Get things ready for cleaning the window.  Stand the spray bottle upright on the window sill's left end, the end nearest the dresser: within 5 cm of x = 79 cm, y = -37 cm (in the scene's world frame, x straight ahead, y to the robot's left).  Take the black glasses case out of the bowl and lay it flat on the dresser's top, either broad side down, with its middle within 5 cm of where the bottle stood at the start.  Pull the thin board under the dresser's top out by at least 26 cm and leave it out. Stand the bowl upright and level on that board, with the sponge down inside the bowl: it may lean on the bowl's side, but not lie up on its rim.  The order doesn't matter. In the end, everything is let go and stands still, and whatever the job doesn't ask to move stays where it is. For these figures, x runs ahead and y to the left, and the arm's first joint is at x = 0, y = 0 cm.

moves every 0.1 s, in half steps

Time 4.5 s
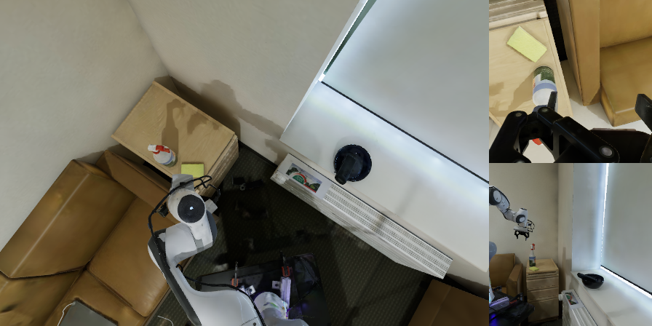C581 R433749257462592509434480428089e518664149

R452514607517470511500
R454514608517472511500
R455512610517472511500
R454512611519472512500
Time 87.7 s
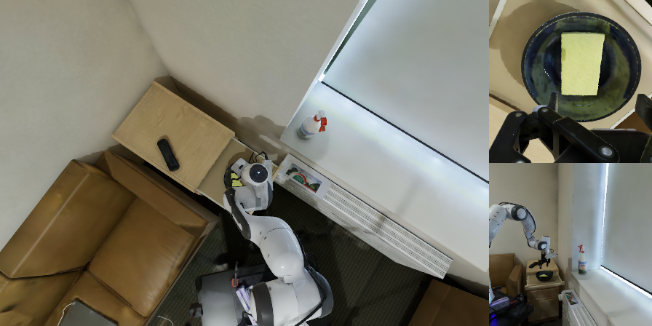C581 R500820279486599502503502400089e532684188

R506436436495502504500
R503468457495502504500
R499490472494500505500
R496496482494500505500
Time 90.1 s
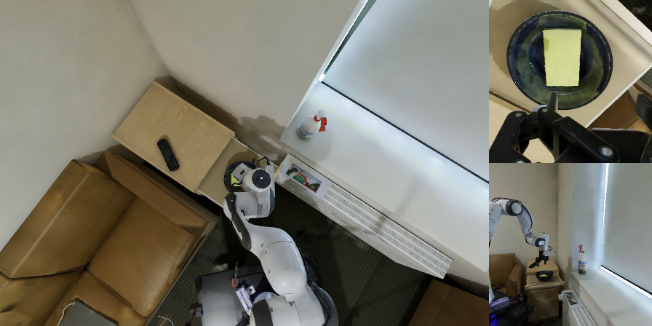C581 R500812271485599499502499400089e532677179

done
